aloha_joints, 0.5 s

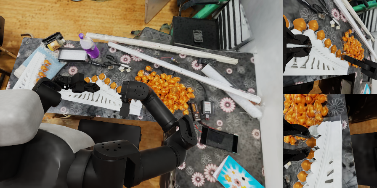R joints -24 -51 47 -110 59 -40 76, 343 -211 63, 17 -1 -99, 7 100 0, 29. L joints 0 18 -27 -114 -31 42 -65, 355 12 65, 15 -63 -76, -97 -23 0, 0. Camera 116 -305 1019, 24 4 -97, 13 -99 -1
[0.006, 0.316, -0.465, -1.981, -0.542, 0.726, -1.135, 0.00, -0.423, -0.890, 0.821, -1.926, 1.025, -0.690, 1.324, 0.31]

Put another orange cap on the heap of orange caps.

[0.006, 0.320, -0.465, -1.979, -0.546, 0.734, -1.137, 0.00, -0.440, -0.898, 0.814, -1.939, 0.990, -0.694, 1.350, 0.18]
